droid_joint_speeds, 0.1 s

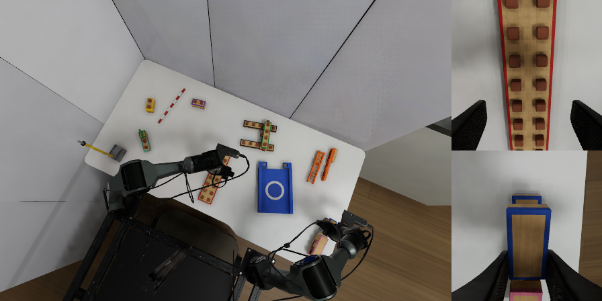R joints -44 105 -61 2 47 -37, 246 -522 66, 2 1 -100, -10 -100 -1, 31. L joints -49 119 -87 1 61 -50, 280 11 86, 1 0 -100, 2 -100 0, 77. Camera 153 -96 1151, 20 10 -97, 42 -91 0

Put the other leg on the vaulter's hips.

[0.00, 0.00, 0.00, 0.00, 0.00, 0.00, 0.55, 0.00, 0.00, 0.00, 0.00, 0.00, 0.00, 0.22]
